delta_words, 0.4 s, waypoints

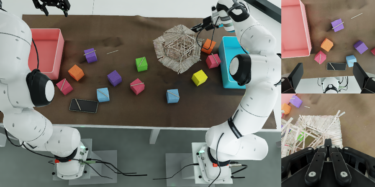R 289 1044 855, -80 60 2, 42 54 73, 3. L -384 765 723, 1 100 -4, 100 -2 -8, 88. Camera 1197, 1 92 39, 100 -1 0

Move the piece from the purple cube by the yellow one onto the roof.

R left 1 down 6 near 4 tipnear 1 close 3
